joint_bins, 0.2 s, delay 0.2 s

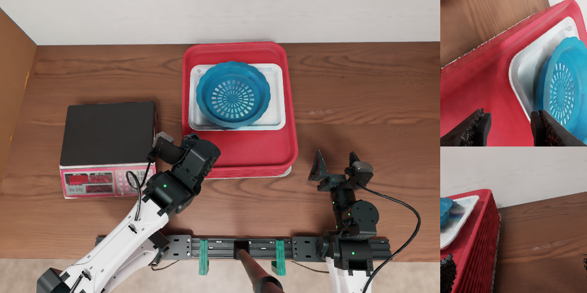R joints -1 1 2 -6 -3 10, 241 -249 190, 100 2 -10, 0 -99 -17, 90. L joints -41 61 46 -35 -32 -94, 277 141 205, 76 7 -64, 61 -42 67, 29. Camera 32 45 916, 31 2 -95, 1 -100 -2

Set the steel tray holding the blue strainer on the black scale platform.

128 128 128 128 128 128 255 135 138 127 137 139 117 80
